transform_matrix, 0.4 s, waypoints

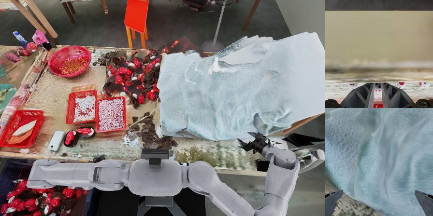R 255 -508 302, 72 38 -58, 48 -88 2, 78. L 186 409 15, 71 -1 -71, 2 100 0, 7. Camera -102 -33 1264, 49 1 -87, 3 -100 0
right matrix: 0.505 0.483 0.715 0.255 0.293 -0.876 0.384 -0.508 0.812 0.016 -0.584 0.302; gripper: 0.078
left matrix: -0.708 0.019 0.706 0.186 0.015 1.000 -0.011 0.409 -0.706 0.003 -0.708 0.015; gripper: 0.007

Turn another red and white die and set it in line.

left matrix: -0.707 0.023 0.707 0.185 0.018 1.000 -0.014 0.408 -0.707 0.003 -0.708 0.014; gripper: 0.020
